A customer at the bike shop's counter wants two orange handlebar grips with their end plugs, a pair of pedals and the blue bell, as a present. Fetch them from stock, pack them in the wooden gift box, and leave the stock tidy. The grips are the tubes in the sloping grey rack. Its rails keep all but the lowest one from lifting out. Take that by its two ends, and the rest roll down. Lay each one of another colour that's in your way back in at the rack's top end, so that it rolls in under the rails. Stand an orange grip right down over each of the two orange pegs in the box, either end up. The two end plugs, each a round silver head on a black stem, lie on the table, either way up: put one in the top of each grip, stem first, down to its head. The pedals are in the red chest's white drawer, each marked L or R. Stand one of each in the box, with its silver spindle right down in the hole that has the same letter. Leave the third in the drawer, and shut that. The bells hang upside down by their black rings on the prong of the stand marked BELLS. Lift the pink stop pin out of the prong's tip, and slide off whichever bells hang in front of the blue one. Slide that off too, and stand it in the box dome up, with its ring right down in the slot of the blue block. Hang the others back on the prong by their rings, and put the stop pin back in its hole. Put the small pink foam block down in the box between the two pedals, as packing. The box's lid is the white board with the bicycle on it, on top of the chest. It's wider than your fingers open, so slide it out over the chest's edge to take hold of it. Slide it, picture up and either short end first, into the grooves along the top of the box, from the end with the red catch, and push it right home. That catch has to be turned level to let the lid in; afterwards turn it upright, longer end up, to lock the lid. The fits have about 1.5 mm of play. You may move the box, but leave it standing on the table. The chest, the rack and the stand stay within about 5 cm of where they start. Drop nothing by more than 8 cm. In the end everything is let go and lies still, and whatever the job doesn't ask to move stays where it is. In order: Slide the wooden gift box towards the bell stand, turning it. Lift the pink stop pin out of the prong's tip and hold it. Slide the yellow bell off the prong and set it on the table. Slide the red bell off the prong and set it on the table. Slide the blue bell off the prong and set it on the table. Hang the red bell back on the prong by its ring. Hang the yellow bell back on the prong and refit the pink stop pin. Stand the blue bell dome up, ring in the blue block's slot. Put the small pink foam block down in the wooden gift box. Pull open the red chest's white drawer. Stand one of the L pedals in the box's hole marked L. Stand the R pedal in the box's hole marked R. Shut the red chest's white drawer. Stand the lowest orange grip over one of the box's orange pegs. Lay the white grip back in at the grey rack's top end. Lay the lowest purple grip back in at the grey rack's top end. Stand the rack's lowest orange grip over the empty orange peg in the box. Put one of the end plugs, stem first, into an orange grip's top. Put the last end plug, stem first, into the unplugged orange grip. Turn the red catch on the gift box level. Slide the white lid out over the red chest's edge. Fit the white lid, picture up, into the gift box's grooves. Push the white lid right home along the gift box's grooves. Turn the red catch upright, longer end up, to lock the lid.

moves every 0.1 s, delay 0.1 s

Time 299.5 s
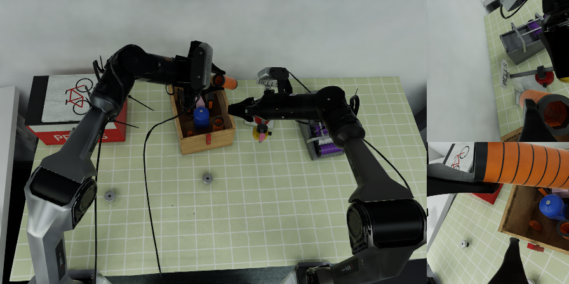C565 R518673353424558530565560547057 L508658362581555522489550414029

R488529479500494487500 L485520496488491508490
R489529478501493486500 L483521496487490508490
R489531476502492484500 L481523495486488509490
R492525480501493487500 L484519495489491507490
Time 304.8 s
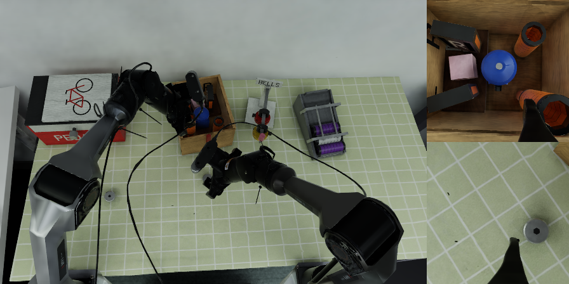C565 R503712323464591521551500586057 L489695356542590511525500403029

R501503499 L500508502
R501503499 L500506502
R502503499 L501504501
R501503499 L501504501
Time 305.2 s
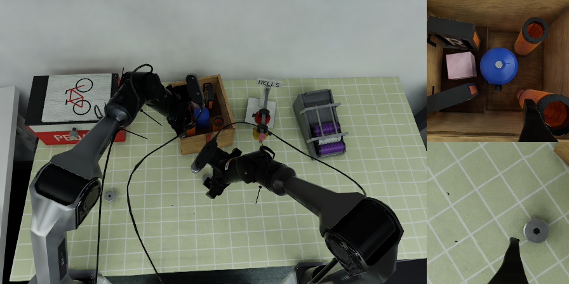C565 R503712323465591521551500586057 L489697356542590510525500403029

R501503499 L502505501
R501503499 L502505501
R501503499 L502506501
R501503499 L501508501
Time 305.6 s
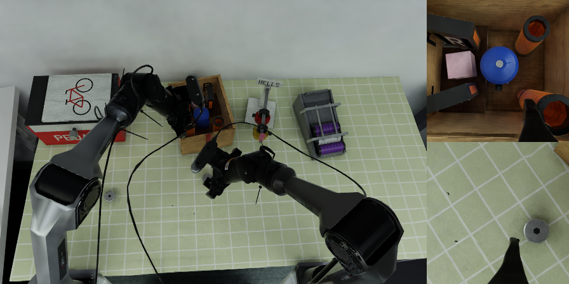C565 R503712323465591521551500586057 L489698356542590511525500403029

R501502499 L501510501
L502508501
L502508501
L502510500
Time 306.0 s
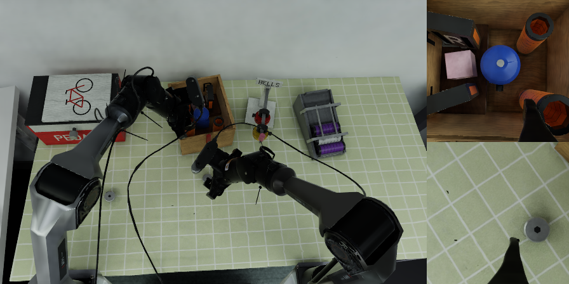C565 R504713322465591521551500586057 L489700357542590511525501403029

L502510500
L501511500
L501512500
L501510500
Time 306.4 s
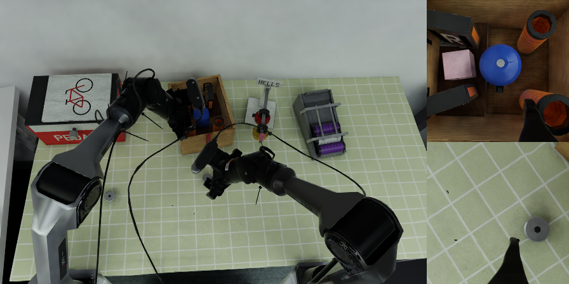C565 R504713322465591521551500586057 L489701357542590511525501403029

L501510500
L501510500
L501509500
L501506500
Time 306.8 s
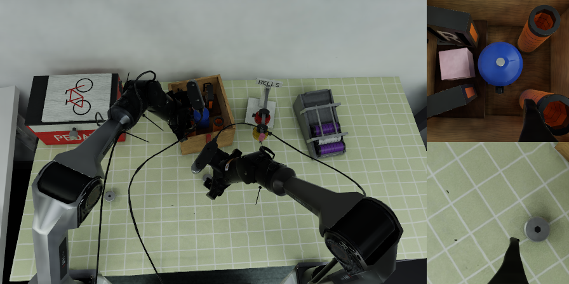C565 R504713322465591521551500586057 L489704357542590511525501403029

L501504500
L501504499
L501504499
L501504500
L501504499
L501504499
L501504499
L501504499
L501504499
L500503499
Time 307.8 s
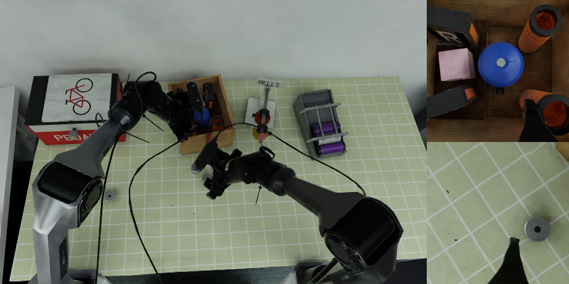C565 R504713322465591521551500586057 L489704357542590512525501403029

L500503499
L500503499
R498508501 L500503500499499499514
R496515503 L500503500499499499507
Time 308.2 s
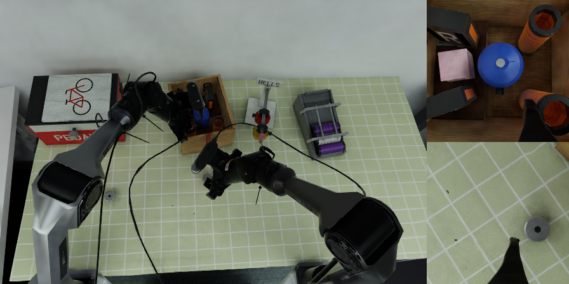C565 R504713322465591521551500586057 L489705357542590512524501403031

R495519503 L500502500
R494519503 L499502500
R493517504 L499502500
R493515504
